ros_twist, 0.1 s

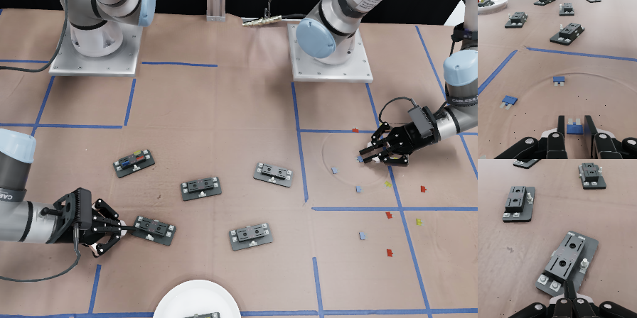R 616 -187 26, -15 72 -68, 98 20 -1, 0. L 406 412 19, 18 -84 -50, -98 -21 0, 22. Camera 871 14 798, -50 6 -86, 2 100 6

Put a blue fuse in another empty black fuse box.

right_twist: {linear: {x: -0.004, y: 0.000, z: -0.010}, angular: {x: 0.00, y: 0.00, z: 0.00}}
right_gripper: {position: 0.000}
left_twist: {linear: {x: 0.002, y: -0.005, z: -0.008}, angular: {x: 0.00, y: 0.00, z: 0.00}}
left_gripper: {position: 0.022}
